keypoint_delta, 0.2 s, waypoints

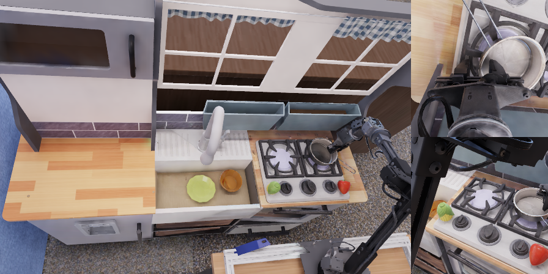R 584 772 429, -14 99 -4, -93 -14 -34, 30. Camera 814, 16 86 48, 98 -18 0

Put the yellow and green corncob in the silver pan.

R501496500505502502496501499
